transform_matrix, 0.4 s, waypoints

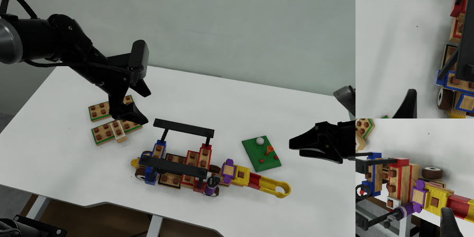R 289 -233 226, 14 63 -76, 8 -78 -62, 36. L 315 120 242, 8 -55 -83, -98 -21 4, 77. Camera 21 -22 643, 56 12 -82, 21 -98 0
right matrix: 0.987 0.082 0.138 0.289 -0.023 -0.776 0.630 -0.233 0.159 -0.625 -0.764 0.226; gripper: 0.036
left matrix: 0.199 -0.977 0.081 0.315 -0.808 -0.210 -0.550 0.120 0.554 0.044 -0.831 0.242; gripper: 0.077

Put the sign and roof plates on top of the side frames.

right matrix: 0.987 0.081 0.137 0.288 -0.024 -0.776 0.630 -0.233 0.158 -0.625 -0.764 0.226
left matrix: 0.538 -0.818 0.204 0.334 -0.757 -0.575 -0.309 0.241 0.370 0.012 -0.929 0.135; gripper: 0.078
